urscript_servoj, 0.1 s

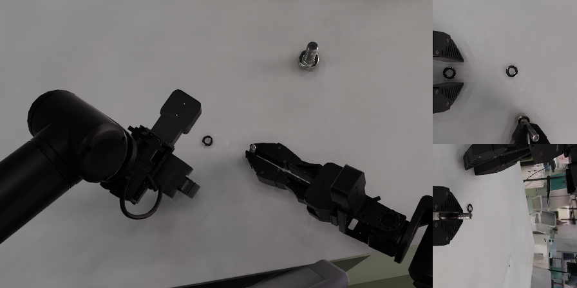R joints -19 -52 63 -99 -42 -12 -3, 474 -65 32, 68 68 -29, 71 -71 0, 9. L joints -79 34 -90 -87 104 67 27, 459 74 15, 14 -14 -98, -71 -70 0, 31. Camera 158 59 1033, 33 -6 -94, -17 -98 0
servoj([-0.3312, -0.9068, 1.0961, -1.7287, -0.7409, -0.2163, -0.0481]) # right
rq_move(233) # right
servoj([-1.3797, 0.5896, -1.5642, -1.5259, 1.8238, 1.1688, 0.4744]) # left
rq_move(181) # left

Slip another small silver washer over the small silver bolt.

rq_move(255) # right
servoj([-1.3802, 0.5894, -1.5648, -1.5256, 1.8233, 1.1692, 0.4732]) # left
rq_move(227) # left
